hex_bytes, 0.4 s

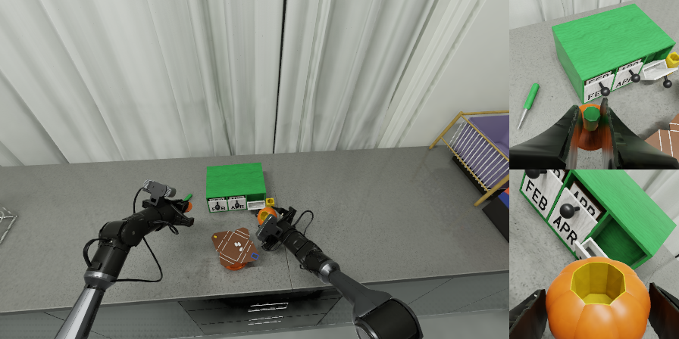R 45 754 451, -50 39 77, 57 -52 63, 70. L -208 622 418, 34 57 75, 91 -1 -41, 11. Camera 854, 0 75 66, 100 0 0

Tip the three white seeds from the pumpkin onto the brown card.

6159187AF6AE7BEB7B707800800800800800800FFF
